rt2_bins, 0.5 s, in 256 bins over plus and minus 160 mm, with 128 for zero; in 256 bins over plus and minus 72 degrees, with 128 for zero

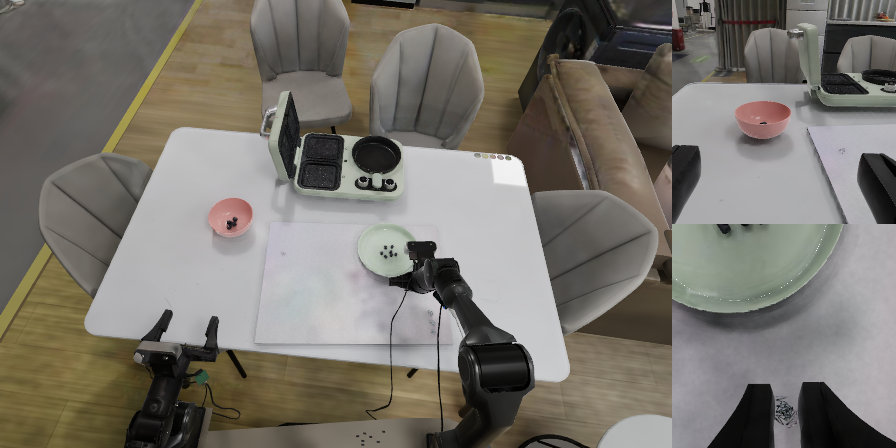R 371 -218 86, 30 8 -95, 12 -99 -4, 12. L 183 288 193, 100 -3 -7, -3 -100 -2, 84. Camera -99 -29 1029, 56 3 -83, 9 -100 3

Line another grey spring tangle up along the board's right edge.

0 121 102 101 127 129 125 232 128 128 128 128 128 128 0
